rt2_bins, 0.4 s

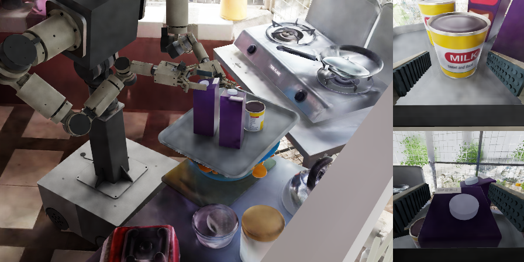R 598 -67 359, 95 30 -4, 30 -95 1, 75. L 601 61 189, 79 -45 -41, -49 -87 2, 74. Base. Camera 1343 -1302 1326, -42 65 -63, 84 54 0

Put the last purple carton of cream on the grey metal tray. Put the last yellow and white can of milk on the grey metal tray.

0 122 126 144 130 125 128 0 118 134 139 128 128 128 0 128 128 128
